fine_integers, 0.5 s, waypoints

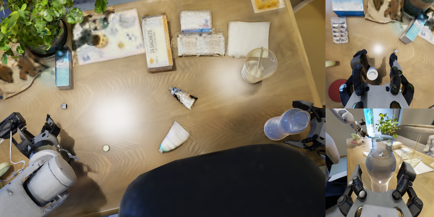R 225 -332 143, 50 87 1, 87 -50 0, 105. L 371 336 77, 67 23 -71, 43 -90 11, 58. Camera 187 20 1059, 16 -4 -99, -22 -97 0
22501,-33178,14349,-15762,-9116,-15820,10484,37095,33611,7699,-27546,-6960,-11699,5840

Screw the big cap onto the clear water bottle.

22485,-33194,14268,-15762,-9116,-15820,10415,41979,32302,9050,-29110,-12677,-5560,5928
